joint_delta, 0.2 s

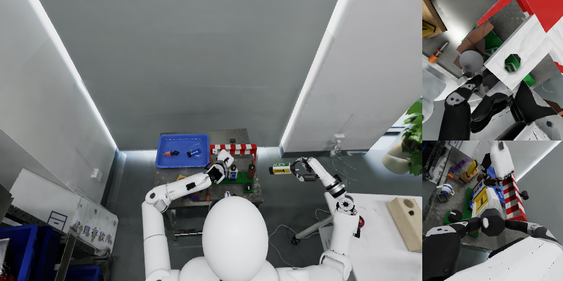R joints -21 -43 -24 -90 -15 -16 46, 453 -336 267, 27 91 -31, 79 -3 61, 28, tips -5 111 212, -5 156 204, -15 117 145, -33 120 143, -51 125 142. L joints -89 15 -75 -89 -39 26 -59, 546 -17 137, -5 -14 -99, 75 -66 6, 28, tips 86 100 177, 88 159 182, 74 120 126, 90 121 117, 107 125 111. Camera -59 52 1117, 62 -1 -78, -1 -100 0

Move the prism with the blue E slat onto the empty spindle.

R500500500500500500500472t500500500i500500500 L465497518505513495475472t500500500
